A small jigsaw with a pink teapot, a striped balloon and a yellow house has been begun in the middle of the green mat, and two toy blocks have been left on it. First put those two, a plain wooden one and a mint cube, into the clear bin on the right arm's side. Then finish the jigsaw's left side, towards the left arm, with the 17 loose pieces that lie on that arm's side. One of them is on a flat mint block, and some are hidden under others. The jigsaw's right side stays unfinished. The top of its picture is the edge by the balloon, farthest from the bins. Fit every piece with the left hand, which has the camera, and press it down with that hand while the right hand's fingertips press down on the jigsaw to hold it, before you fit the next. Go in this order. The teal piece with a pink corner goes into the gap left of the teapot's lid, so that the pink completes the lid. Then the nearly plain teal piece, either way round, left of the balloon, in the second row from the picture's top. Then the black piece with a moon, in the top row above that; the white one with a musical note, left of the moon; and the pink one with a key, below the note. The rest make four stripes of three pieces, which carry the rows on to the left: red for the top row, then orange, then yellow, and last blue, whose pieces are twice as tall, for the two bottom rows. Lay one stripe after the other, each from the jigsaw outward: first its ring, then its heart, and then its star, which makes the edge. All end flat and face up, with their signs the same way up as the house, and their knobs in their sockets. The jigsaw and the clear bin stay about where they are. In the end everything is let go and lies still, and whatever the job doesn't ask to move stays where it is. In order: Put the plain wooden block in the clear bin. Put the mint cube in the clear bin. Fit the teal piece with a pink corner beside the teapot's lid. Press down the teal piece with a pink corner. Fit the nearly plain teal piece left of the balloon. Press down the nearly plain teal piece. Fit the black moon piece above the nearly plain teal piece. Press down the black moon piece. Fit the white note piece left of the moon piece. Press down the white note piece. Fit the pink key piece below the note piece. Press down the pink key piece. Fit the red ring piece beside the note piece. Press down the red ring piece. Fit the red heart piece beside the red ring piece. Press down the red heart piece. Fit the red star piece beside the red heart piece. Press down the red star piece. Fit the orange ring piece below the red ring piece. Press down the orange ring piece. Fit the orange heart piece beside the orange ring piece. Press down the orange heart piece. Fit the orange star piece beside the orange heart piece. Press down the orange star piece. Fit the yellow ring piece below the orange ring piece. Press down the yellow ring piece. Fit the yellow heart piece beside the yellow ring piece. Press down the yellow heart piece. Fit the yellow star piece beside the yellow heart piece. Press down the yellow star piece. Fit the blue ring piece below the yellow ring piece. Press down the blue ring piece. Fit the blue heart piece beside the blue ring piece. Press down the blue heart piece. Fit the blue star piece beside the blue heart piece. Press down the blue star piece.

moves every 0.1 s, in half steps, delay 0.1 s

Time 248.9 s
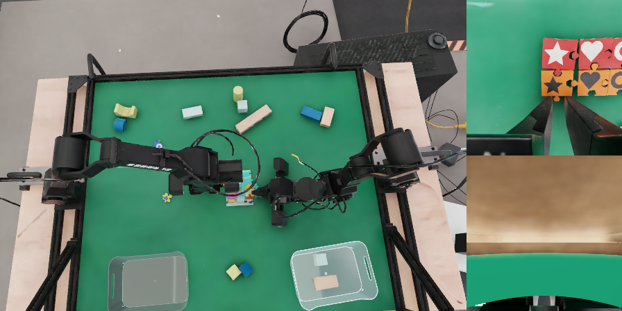C573 R511740295409542506493500400000 L479742298500600499600500505006

R508512502
R508512500
R506510502
R506512502
R506510500
R508512500
